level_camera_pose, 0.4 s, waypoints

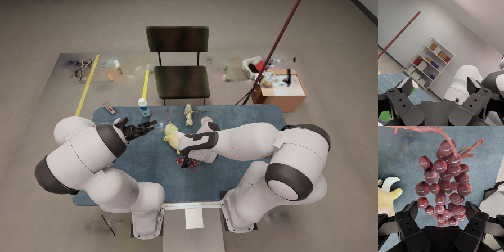R -30 988 355, -44 88 -16, -11 -23 -97, 73. L -173 789 473, 95 -20 25, 7 -64 -76, 85. Camera 1109, 0 86 51, 100 0 0
R492747339456588484489477403073 L457697368595480525507436424085

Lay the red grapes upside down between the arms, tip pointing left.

R493755337471595485494483402033
